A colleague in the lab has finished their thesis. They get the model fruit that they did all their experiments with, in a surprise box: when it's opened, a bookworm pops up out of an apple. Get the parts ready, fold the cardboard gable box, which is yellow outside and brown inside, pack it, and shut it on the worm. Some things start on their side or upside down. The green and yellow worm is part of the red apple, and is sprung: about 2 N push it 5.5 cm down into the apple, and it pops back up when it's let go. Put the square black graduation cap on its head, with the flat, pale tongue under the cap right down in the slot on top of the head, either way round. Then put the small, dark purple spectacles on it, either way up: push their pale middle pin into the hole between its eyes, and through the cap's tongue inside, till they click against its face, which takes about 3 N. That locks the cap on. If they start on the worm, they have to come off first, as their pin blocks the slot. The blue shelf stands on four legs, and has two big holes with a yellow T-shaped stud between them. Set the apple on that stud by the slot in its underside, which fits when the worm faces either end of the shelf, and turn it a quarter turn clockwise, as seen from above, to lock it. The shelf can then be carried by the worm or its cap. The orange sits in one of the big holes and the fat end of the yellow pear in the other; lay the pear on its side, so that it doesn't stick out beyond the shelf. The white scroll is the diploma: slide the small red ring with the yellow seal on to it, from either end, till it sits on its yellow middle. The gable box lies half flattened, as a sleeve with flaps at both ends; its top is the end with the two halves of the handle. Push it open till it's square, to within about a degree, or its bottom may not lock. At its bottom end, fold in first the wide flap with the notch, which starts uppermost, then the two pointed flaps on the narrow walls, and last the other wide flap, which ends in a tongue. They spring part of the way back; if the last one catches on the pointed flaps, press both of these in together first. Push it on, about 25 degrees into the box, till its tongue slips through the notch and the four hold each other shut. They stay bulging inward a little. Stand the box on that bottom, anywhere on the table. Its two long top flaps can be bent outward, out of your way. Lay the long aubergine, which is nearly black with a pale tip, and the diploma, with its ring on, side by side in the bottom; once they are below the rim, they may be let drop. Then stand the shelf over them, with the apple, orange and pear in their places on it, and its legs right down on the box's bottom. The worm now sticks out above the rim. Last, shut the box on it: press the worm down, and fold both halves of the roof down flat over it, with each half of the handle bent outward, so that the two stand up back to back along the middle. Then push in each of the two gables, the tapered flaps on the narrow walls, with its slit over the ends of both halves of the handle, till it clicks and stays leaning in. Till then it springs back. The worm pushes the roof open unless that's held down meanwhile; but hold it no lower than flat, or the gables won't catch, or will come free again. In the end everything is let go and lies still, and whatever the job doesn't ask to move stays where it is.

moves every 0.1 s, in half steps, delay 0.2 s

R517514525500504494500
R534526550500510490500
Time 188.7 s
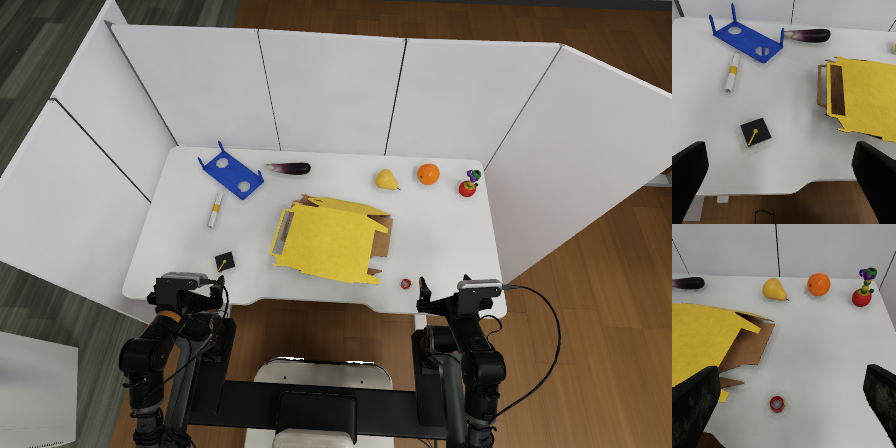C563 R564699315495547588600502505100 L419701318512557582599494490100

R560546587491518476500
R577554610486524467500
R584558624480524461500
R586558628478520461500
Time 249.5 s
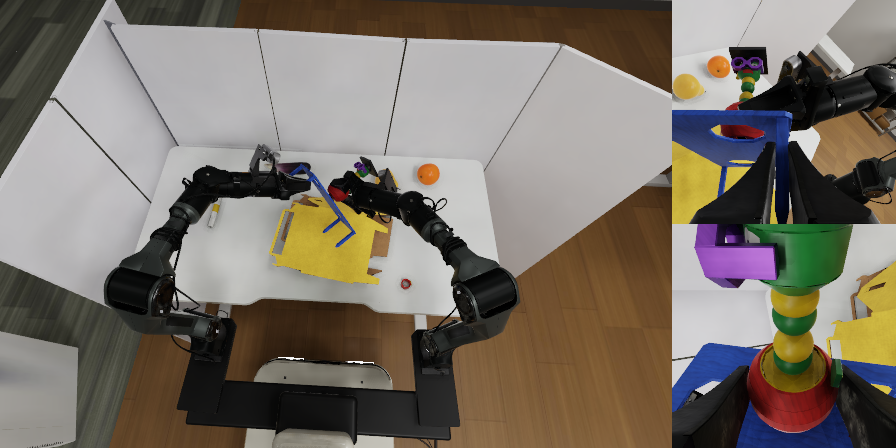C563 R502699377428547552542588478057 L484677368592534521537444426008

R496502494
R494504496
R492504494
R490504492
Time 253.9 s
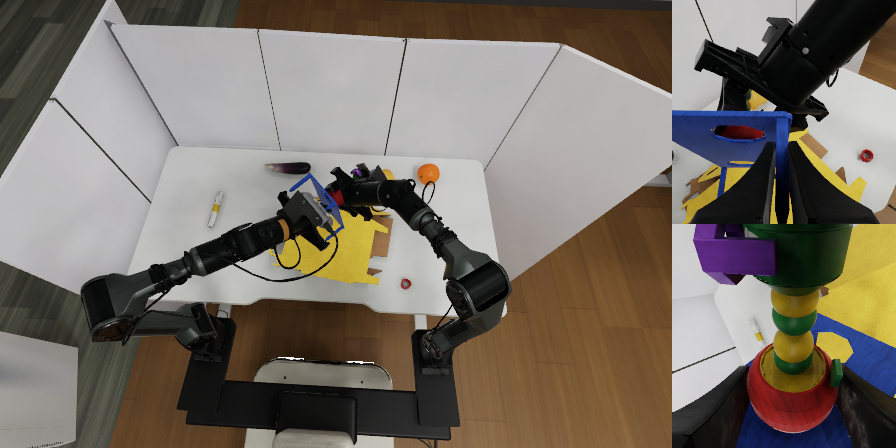C563 R500700374444573540556569453057 L496682352566547559561512422008

R501496512494508494490 L518522497531494521493
R501496512498506496490 L512516499523496515493
R501494512498504496490 L512514501521496515493
R501494512500504498490 L512514501519498515493
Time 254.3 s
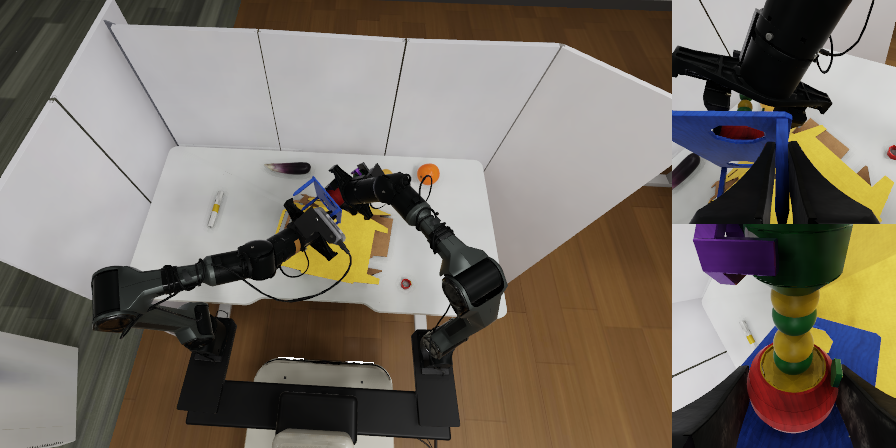C563 R500701374448577537558563448057 L498684350559544567562528427008

R501494512498504498490 L514516499521498515493
R501494512 L510512502517498511493
R499494512502504498490 L508512502517498511493
R499494512502506498490 L510512504517498513493
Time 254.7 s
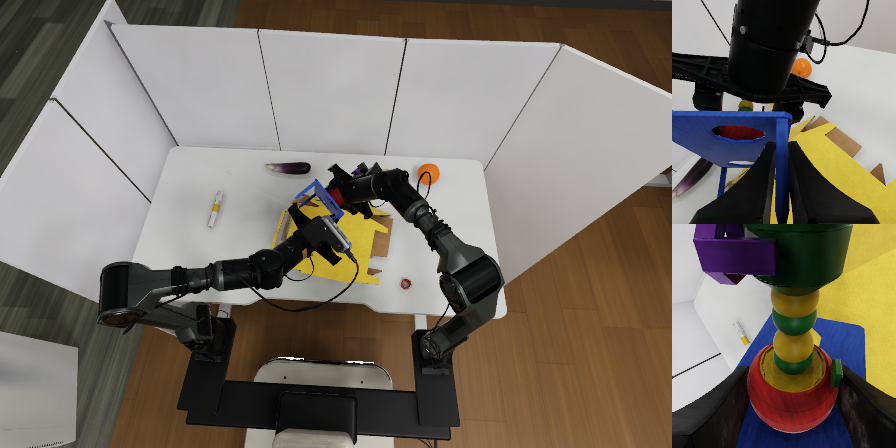C563 R500701374450580534559560446057 L500686349556543571562536430008

R499494512500506498490 L510512502517500513493
R499494512 L510512502517500511493
R500494510 L508508502512502509493
R500496508 L508508502508502506493
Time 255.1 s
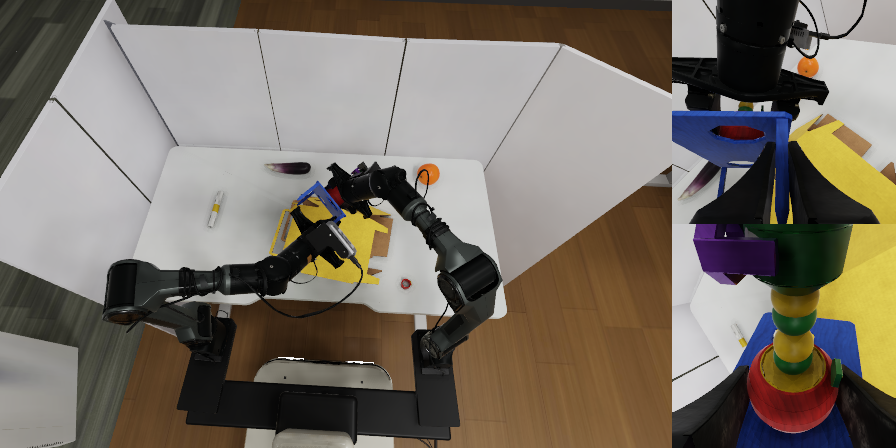C563 R500700375452581534559559444057 L501687349552541575561543433008

R500496508 L506504504506502506493
R500496508 L506504504506502504493
R500496508 L506504504506504504493
R502496506 L506504504506504504493
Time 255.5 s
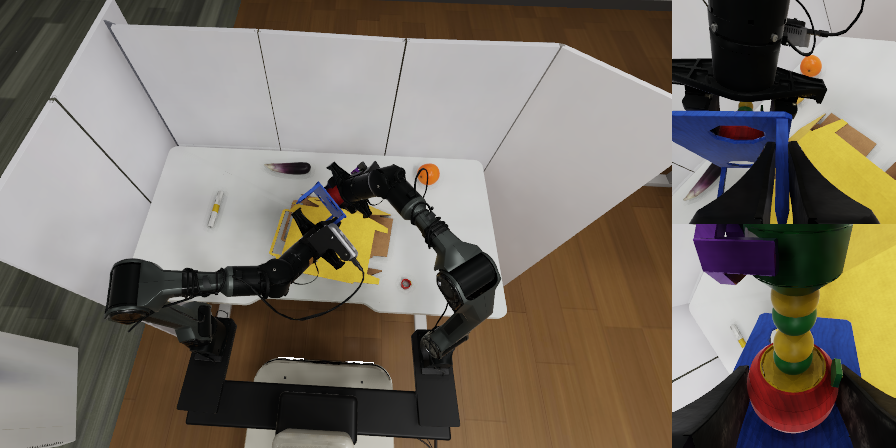C563 R500700375452581534559558444057 L501688349552541575561544434008

R502498506 L506504502506502504493
R500498504 L504502502
hold
hold
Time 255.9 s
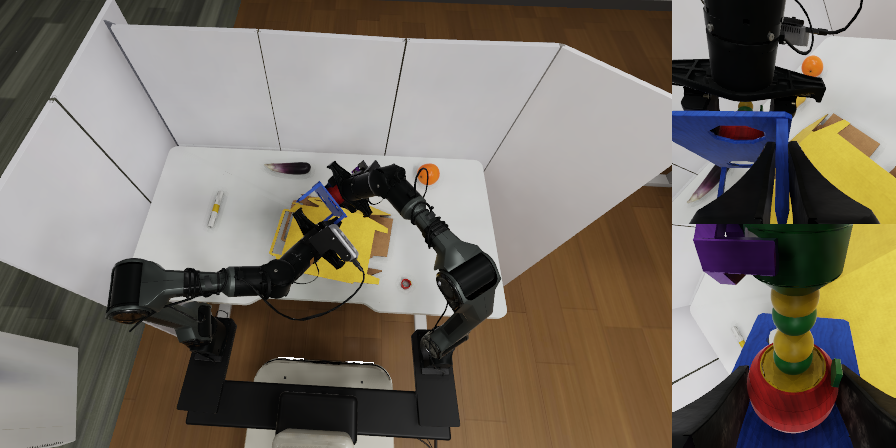C563 R500700376453581535559558444057 L501688349552539576560547435008

hold
L502500500500502502527
L502500498500502502527
L502500498500502500519
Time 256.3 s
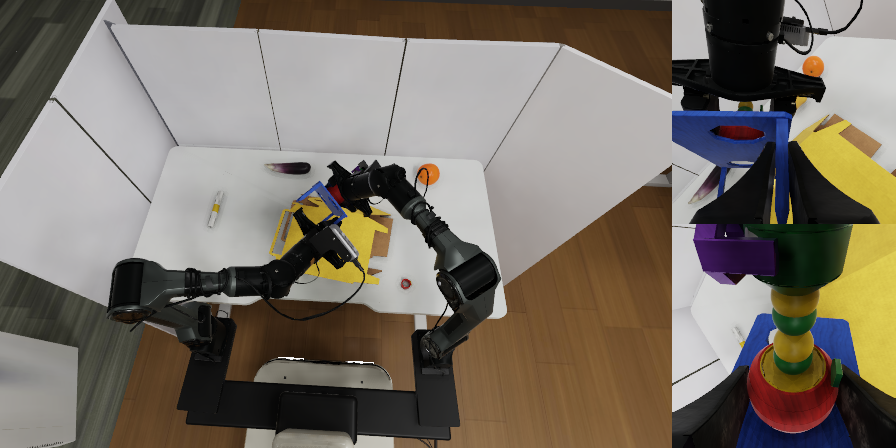C563 R500700376453581535559559444057 L501688349552539576560547435014

hold
hold
hold
hold
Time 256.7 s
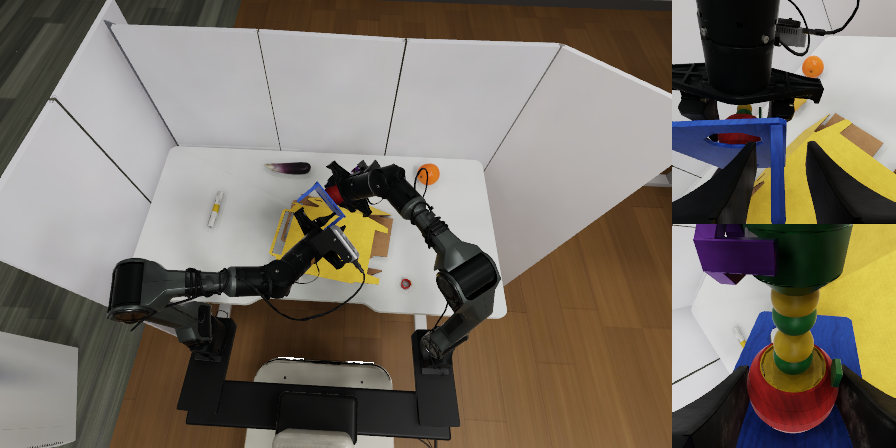C563 R500700376452581535558559444057 L502688349552539576558549435033

L479488473
L459474444
L440462425
L430458421
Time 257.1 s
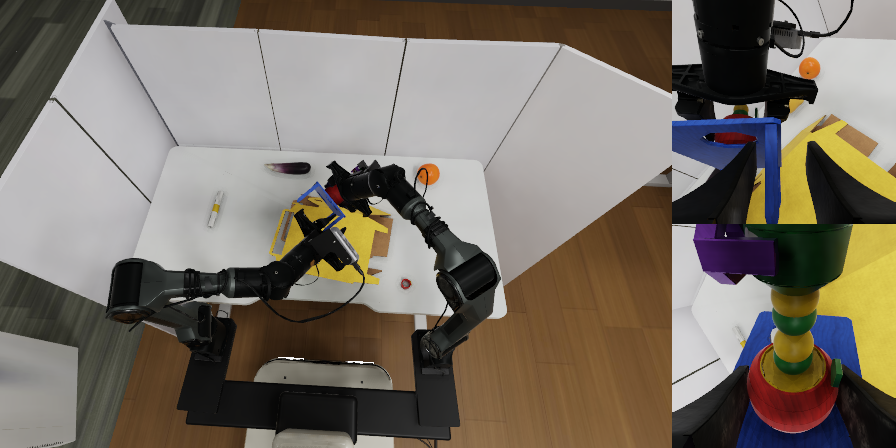C563 R500700376452581535558559444057 L501686344554539575558547433033

R524502503512500493490 L445500447486486503505
R546504508523500487490 L465540472474478505500
R581504510539498476490 L479584487458466506509
R607500515553496467490 L487606487448458504507
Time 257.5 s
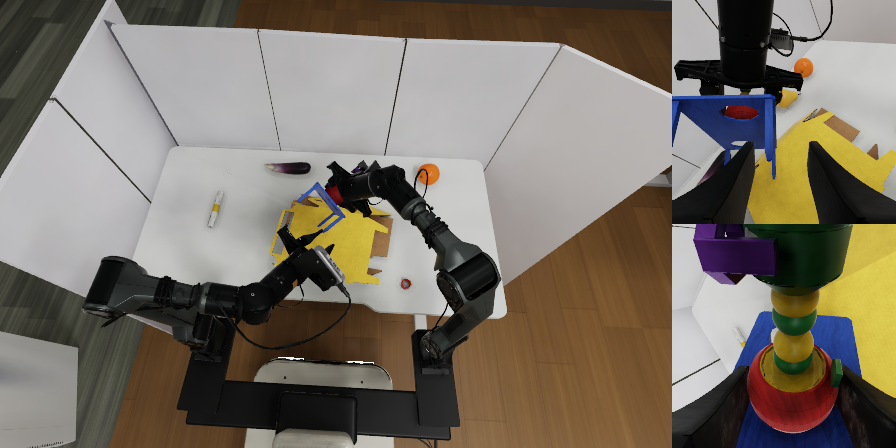C563 R501701376454580538559560446057 L493684334551542575560544433038

R621498518560496463490 L489618484442454503510
R625496520562494461490 L489622482440452503507
R625496522562492457490 L489622484438452503510
R625494520560490455490 L493620482438452501507
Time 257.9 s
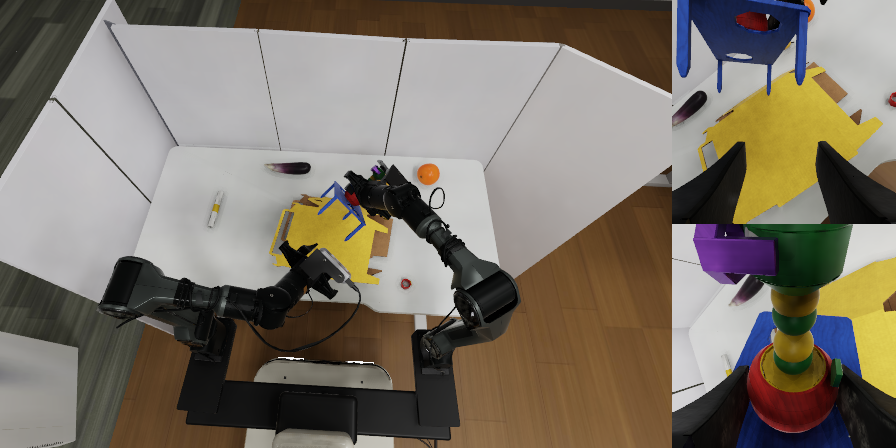C563 R519703377466574558570561463057 L492702331533565568573528438050

R629498520558490451490 L497620480438454499511
R631502520554490449490 L501620476438456499508
R635510518547490446490 L501620476438456499510
R637516518543488442490 L503618476438454499507
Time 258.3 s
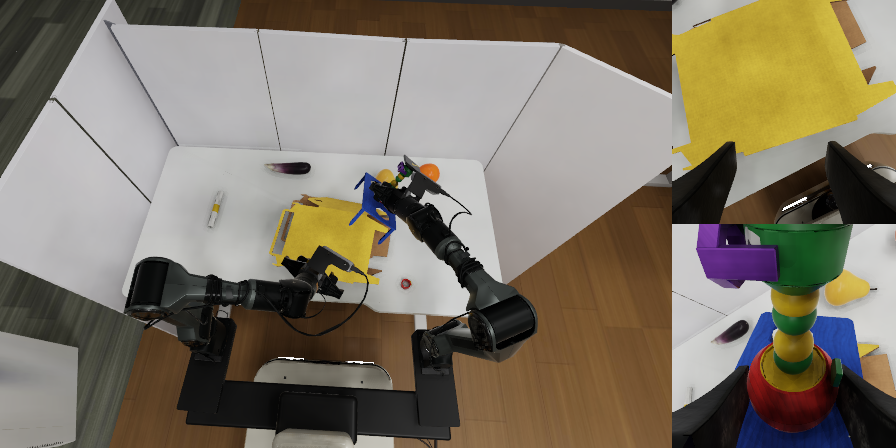C563 R541706380480560577585550483057 L489723328515586550588512453064

R637526516535486442490 L505596480450462498507
R635534514529484445490 L507576482460470498500
R627548514520482453490 L508542490476484497500
R623562512512480457490 L508518496488492497500
